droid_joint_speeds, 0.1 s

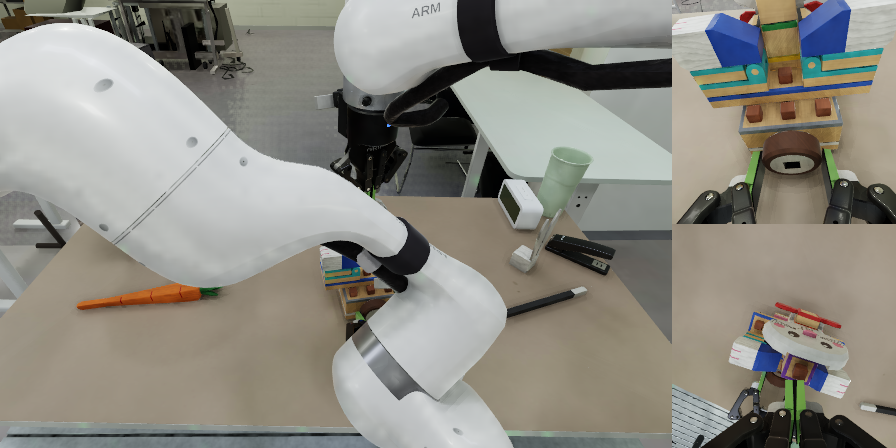R joints -9 3 49 -108 -2 110 14, 443 -52 211, -1 0 -100, 49 -87 0, 0. L joints -30 27 -47 -124 88 100 -136, 341 -72 35, 86 15 -49, 16 -99 -2, 51. Camera -64 7 562, 78 -1 -62, -1 -100 1

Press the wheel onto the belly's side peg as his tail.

[0.00, 0.00, 0.00, -0.01, 0.00, 0.01, 0.00, 0.99, 0.00, 0.00, 0.00, 0.01, -0.01, 0.00, 0.00, 0.86]
